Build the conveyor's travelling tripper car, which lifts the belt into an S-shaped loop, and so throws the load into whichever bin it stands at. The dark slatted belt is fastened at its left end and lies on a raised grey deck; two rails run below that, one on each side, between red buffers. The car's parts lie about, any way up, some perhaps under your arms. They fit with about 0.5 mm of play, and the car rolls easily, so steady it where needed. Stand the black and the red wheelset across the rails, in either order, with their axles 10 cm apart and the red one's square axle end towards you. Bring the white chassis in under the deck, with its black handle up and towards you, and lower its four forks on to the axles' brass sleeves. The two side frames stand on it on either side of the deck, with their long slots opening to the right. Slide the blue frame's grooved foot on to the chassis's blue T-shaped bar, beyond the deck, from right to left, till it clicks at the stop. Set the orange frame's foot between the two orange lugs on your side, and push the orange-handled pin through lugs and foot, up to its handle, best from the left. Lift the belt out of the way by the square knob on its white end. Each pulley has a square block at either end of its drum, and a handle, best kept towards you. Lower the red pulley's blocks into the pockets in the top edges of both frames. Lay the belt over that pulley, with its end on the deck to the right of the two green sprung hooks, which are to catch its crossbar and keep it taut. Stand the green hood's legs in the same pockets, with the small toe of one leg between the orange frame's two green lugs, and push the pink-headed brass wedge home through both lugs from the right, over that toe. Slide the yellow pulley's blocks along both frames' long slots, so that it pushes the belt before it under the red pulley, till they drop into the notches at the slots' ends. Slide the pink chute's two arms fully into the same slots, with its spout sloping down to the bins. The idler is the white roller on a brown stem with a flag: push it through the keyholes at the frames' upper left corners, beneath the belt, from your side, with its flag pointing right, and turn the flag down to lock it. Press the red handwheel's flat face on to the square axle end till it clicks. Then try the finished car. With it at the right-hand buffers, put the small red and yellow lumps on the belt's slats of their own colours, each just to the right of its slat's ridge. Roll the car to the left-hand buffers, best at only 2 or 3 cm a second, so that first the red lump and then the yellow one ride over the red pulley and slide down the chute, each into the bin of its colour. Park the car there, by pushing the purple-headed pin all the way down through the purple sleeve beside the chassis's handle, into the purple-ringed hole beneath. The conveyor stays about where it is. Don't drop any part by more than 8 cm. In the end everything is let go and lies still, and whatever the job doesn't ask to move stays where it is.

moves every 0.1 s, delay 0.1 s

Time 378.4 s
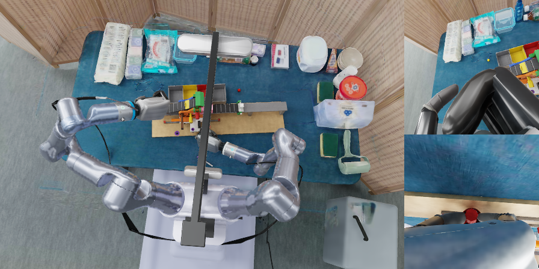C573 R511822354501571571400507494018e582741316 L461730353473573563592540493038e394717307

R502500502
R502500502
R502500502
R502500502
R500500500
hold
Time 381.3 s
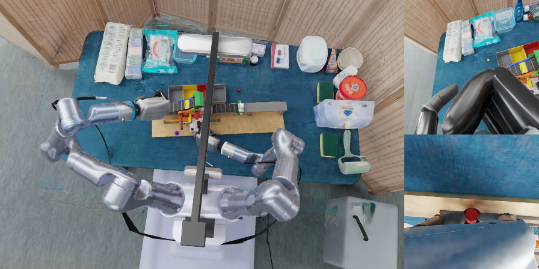C573 R510822355503571571400507496018e581742316 L461730353473573563592540493039e394717307

R495500497
R495500497
R494500497
R494500497
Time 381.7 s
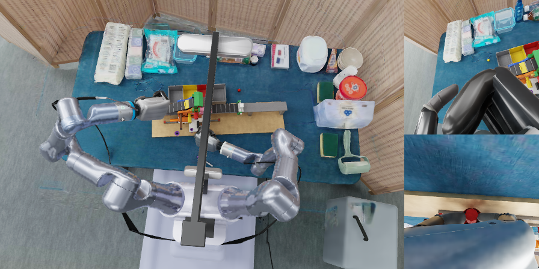C573 R509822355503571571400507496018e581742316 L461730353473573563592540493039e394717307

R495500497
R495500497
R495500497
R495500498
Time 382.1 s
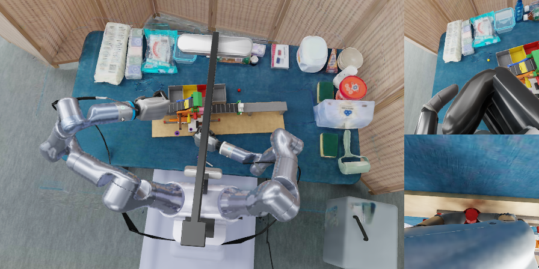C573 R508822355502571571400507496018e580742316 L461730353473573563592540493039e394717307

R495500498
R495500497
R495500497
R494500497
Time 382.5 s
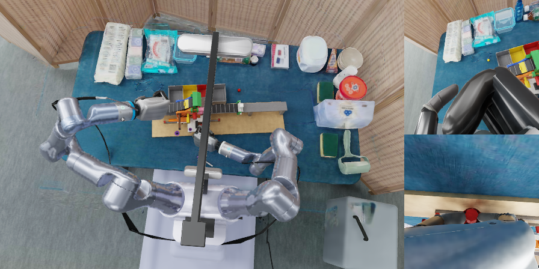C573 R507822355502571571400507496018e580742316 L461730353473573563592540493039e394717307

R494500497
R495500497
R495500498
R495500498
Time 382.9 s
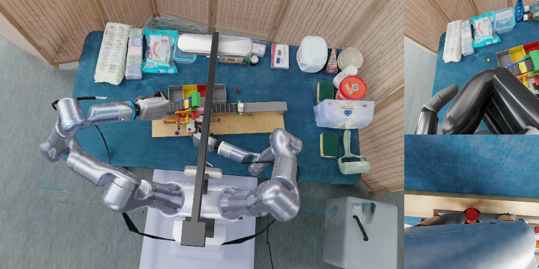C573 R507822355502571571400507496018e579742316 L461730353473573563592540493039e394717307

R495500497
R495500497
R495500498
R495500497
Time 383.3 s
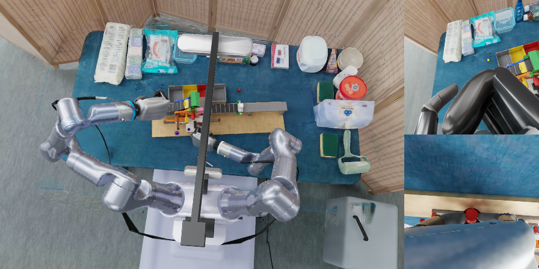C573 R506822355502571571400507496018e579742316 L461730353473573563592540493039e394717307

R496500497
R496500498
R496500498
R497500497e503501498
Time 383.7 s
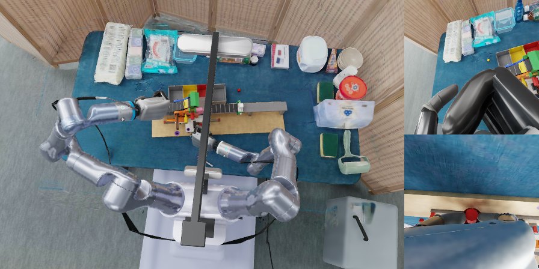C573 R505822355502571571400507496018e579743316 L461730353473573563592540493039e394717307

R498500498e504501498
hold
hold
hold
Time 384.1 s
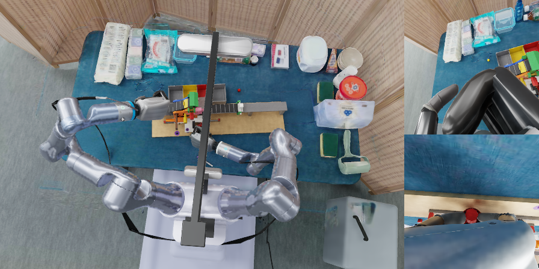C573 R504822355502571571400507495018e579743316 L461730353473573563592540493039e394717307

hold
hold
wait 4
R500500503
R500500506
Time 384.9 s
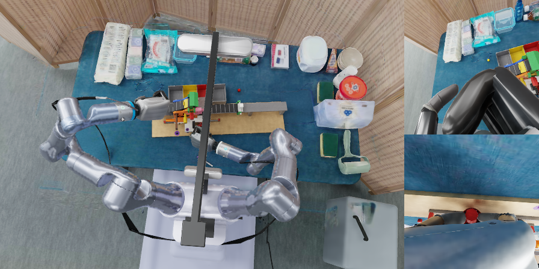C573 R504822355501571571400507495018e579743316 L461730353473573563592540493039e394717307

R499500505
R499500502
hold
hold
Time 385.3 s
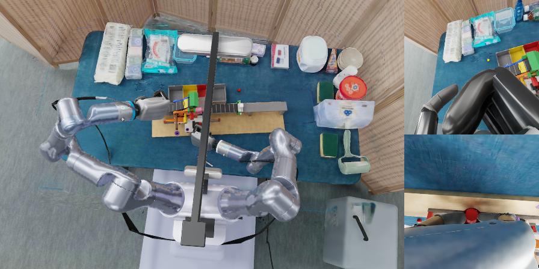C573 R504822356502571571400507495018e579743316 L461730353473573563592540493039e394717307

R499500502
R499499503
hold
hold
hold
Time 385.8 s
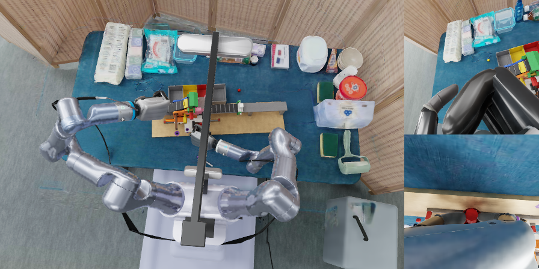C573 R504822356501571571400507495018e579742316 L461730353473573563592540493039e394717307

hold
R501500502
R501500502
R501500502
R501500502
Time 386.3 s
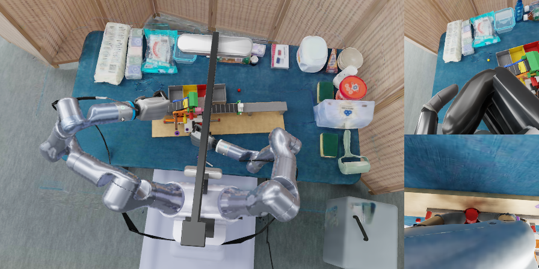C573 R504822356501571570400507495018e579742316 L461730353473573563592540493039e394717307

R501500502
R501500502
R501500502
R501500502
R501500502
R501500502
R501500501500500500514
R501500500500500500511
R501499499501500500514
R501498498501500500508
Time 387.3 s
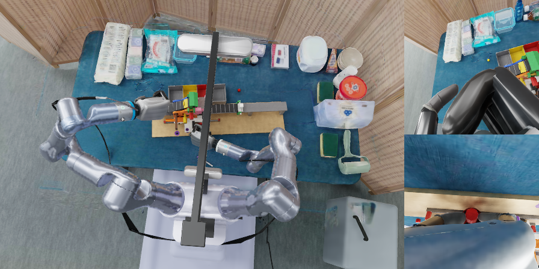C573 R504821357501571571400507495021e579742316 L461730353473573563592540493039e394717307

R501497487500500500506
R501496478
R497489476500500501500
R494482480502500502500
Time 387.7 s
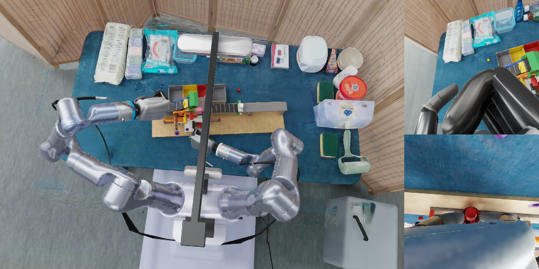C573 R504819351501570572400507494024e581743315 L461730353473573563592540493039e394717307

R487478490508499505500
R481478496512499507500
R483479501515500506500
R488479504515501504500
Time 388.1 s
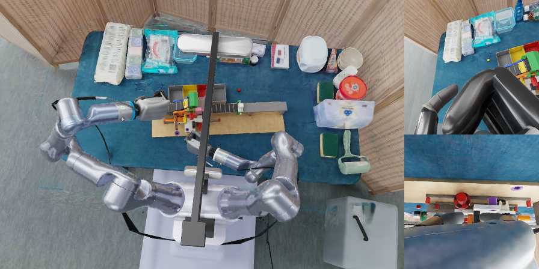C573 R498810348496559581400502494024e581745313 L461730353473573563592540493039e394717307

R495488503509501502500
R498497500
hold
R500501498
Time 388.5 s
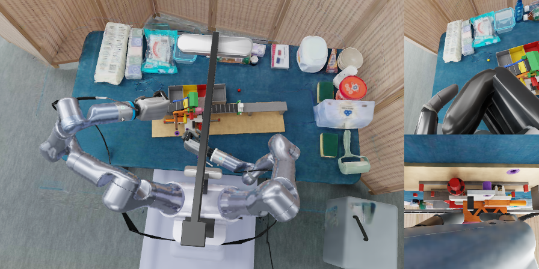C573 R496806350496550587400500495024e579748312 L461730353473573563592540493039e394717307

R500500498
R500500498
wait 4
R500505507
R500509513
R499506511500501500500
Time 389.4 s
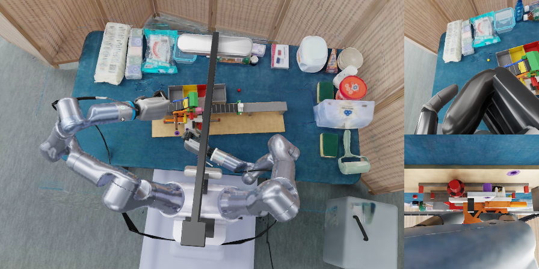C573 R496808351496550586400500495024e579749311 L461730353473573563592540493039e394717307

R498504509
R498505509
R499504509
R498503507
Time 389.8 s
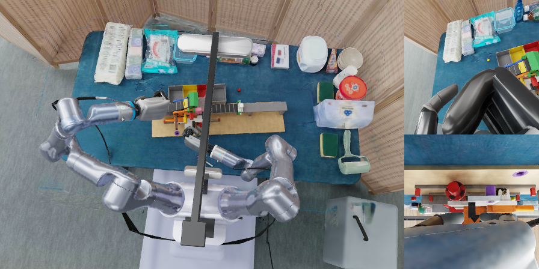C573 R496810355496551586400500496024e576750311 L461730353473573563592540493039e394717307

R498503507
R499503507
R499503506
R498502504
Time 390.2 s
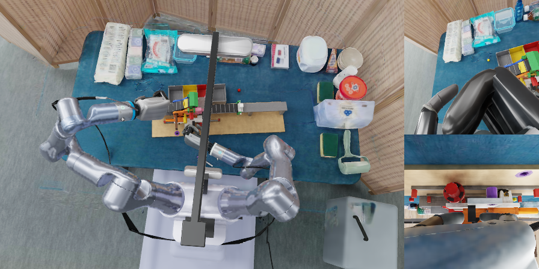C573 R496811357496551586400500496024e575750311 L461730353473573563592540493039e394717307

R498501503500500499492
R498501503500500500492
R499500503e502502498
hold
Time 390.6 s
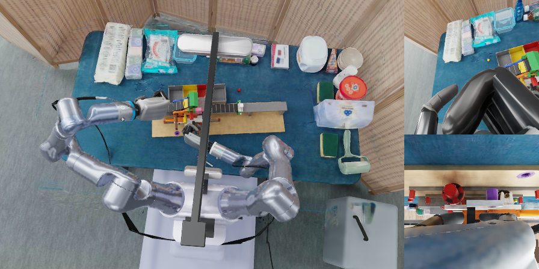C573 R496812358496550586400500496022e575751311 L461730353473573563592540493039e394717307

hold
hold
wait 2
R509500502
R517500502
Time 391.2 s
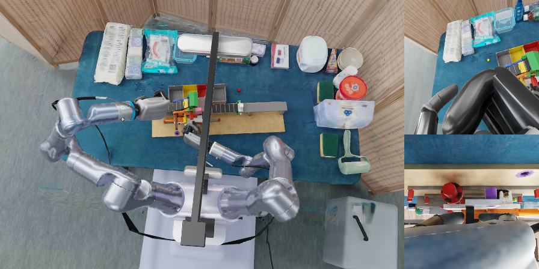C573 R497812359496551586400499496022e576751311 L461730353473573563592540493039e394717307

R521500501
R521500501
R521500501
R519500501
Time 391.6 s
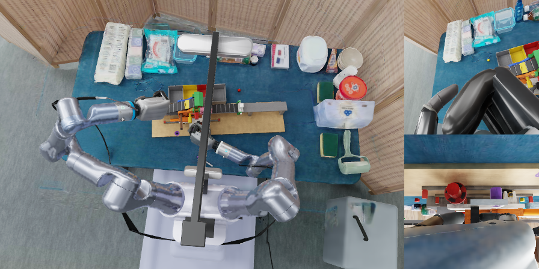C573 R505812359496551586400499496022e580749310 L461730353473573563592540493039e394717307

R512500500
R510500500
R510500500
R511500501
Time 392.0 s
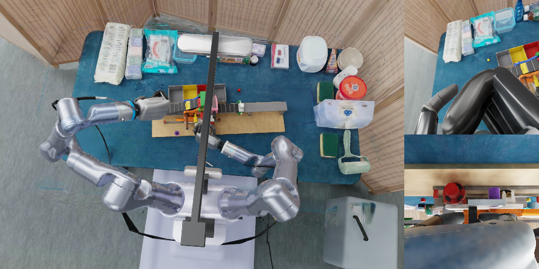C573 R509812359496551586400499496022e582749310 L461730353473573563592540493039e394717307

R509500500
R506500500
R505500500
R506500499
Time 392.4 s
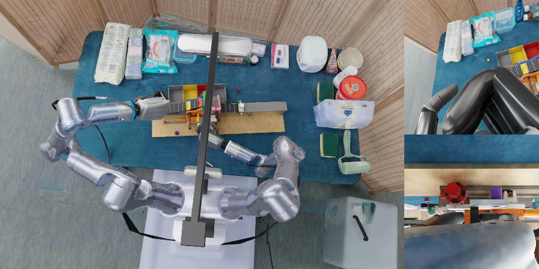C573 R512812360496550586400500496022e583748310 L461730353473573563592540493039e394717307

R507500499
R507500500
R504500500
hold
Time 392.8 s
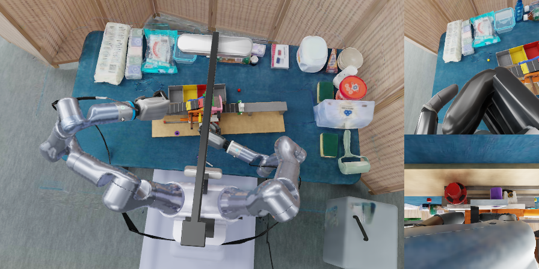C573 R514812360496550586400500496022e584748309 L461730353473573563592540493039e394717307

hold
hold
hold
R501500499
R502500500501499499500
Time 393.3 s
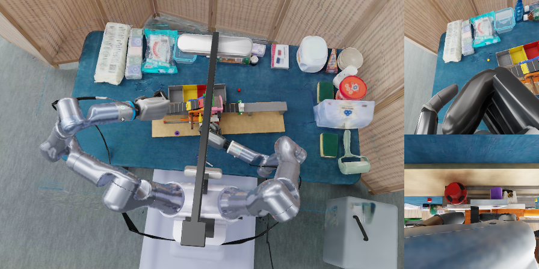C573 R514812360496550586400500496022e584748309 L461730353473573563592540493039e394717307

hold
hold
hold
hold
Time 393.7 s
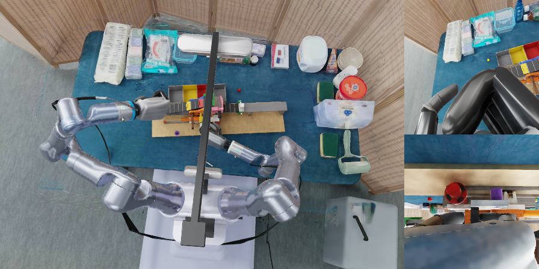C573 R515812360496550587400500495022e585748309 L461730353473573563592540493039e394717307

hold
R501499500
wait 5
L501500501499499500500e500499500
L503501502498498498500e500499501
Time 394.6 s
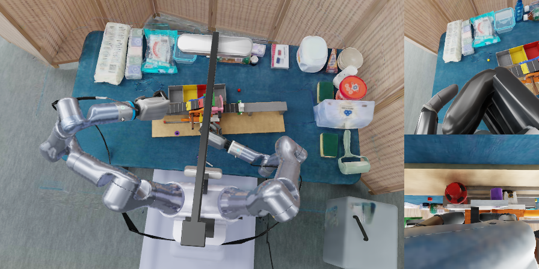C573 R515812359496550587400501495022e585747309 L461731353473573562592540494039e394717307

L507502505496496496500e500499501
L509504507492493493500e501498502
L512505510490492492500e501497502
L514507513489490491500e501496503
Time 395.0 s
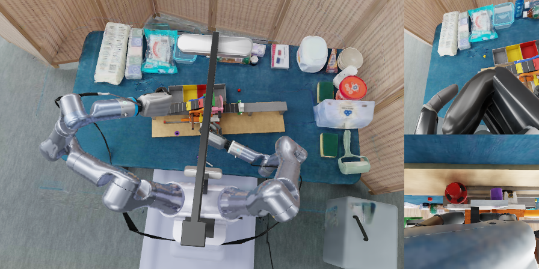C573 R515812359496550587400501495022e585747309 L464732355474580554595532498039e394716308

L515509516487488489500e501496503
L515512519486486489500e501495503
L514515523485483488500e502494503
L513518526485482488500e502494503
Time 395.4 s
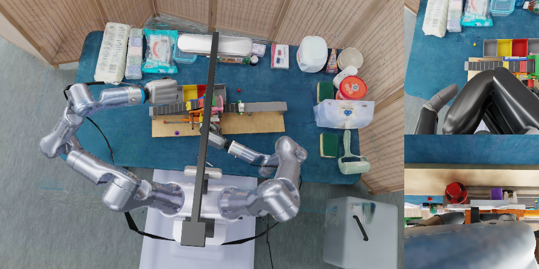C573 R515812359496550587400501495022e585747309 L470736362479592533598518511039e394714309

L510522529485480489500e502494504
L506526532486479489500e502493504
L502529534488479490500e502493503
L497533536488478490500e503492504
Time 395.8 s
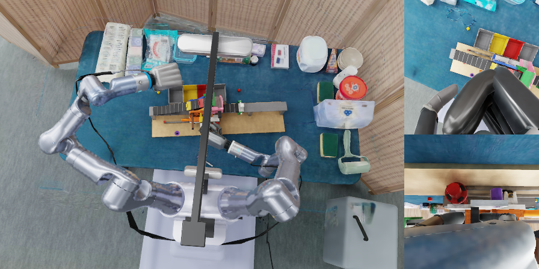C573 R515812359496550587400501495022e585747309 L474746376492600505591505541039e395711311

L492535537490478491500e503492505
L485538537492477493500e503491505
L480538535494479494500e503491505
L476538532496481495500e503491504
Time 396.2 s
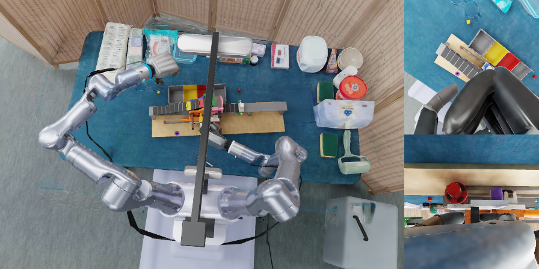C573 R515812359496550587400501495022e585747309 L470759389504600493576502565039e396708312

L471537530497482495500e503491504
L468535525499485496500e503491504
L465532521500487497500e503492503
L465530515501490498500e503492503
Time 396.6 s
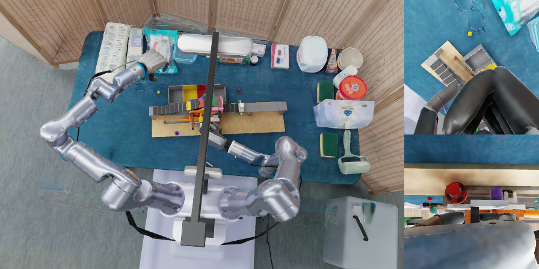C573 R515812359496550587400501495022e585747309 L459773400515598491558499582039e398705314

L466526510501492498500e504492503
L467523505501494499500e503492503
L469520500500497499500e504491504
L471516496e503492503
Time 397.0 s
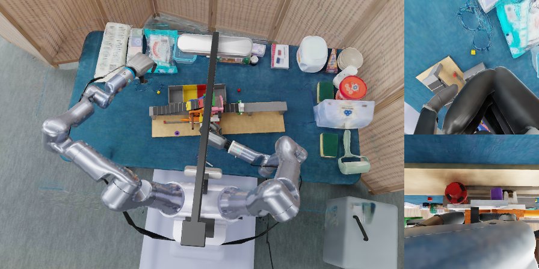C573 R515812359496550587400501495022e585747309 L445784403522597493547496588039e399702315

L471516493500501502500e502494502
L477512490498500499500e502494502
L480510488498501499500e502495502
L482508488498502500500e502495501
